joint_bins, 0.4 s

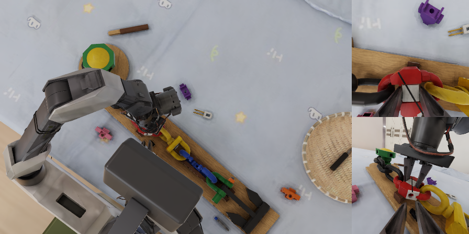R joints 73 148 -50 -89 -48 -20, 223 108 45, 81 43 -40, 55 -79 26, 16. L joints -36 113 -67 28 11 -40, 278 145 50, 0 0 -100, 8 -100 0, 27. Camera 167 -38 1190, 15 11 -98, 58 -82 0

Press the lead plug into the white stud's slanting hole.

129 128 126 128 126 128 0 128 128 128 128 128 128 0
